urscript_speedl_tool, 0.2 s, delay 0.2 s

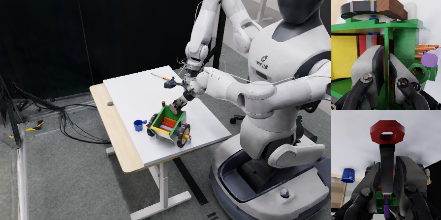R 124 840 1171, -15 96 -24, 84 0 -54, 15. L 34 823 1013, -64 77 3, 43 31 85, 4. Camera 971, 0 63 78, 100 0 0

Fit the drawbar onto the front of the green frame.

speedl(in_tool([-0.029, 0.007, 0.003, 0.00, 0.00, -0.14]), a=5) # right
rq_move(255) # right
speedl(in_tool([0.000, 0.000, 0.000, 0.00, 0.00, 0.00]), a=5) # left
rq_move(255) # left
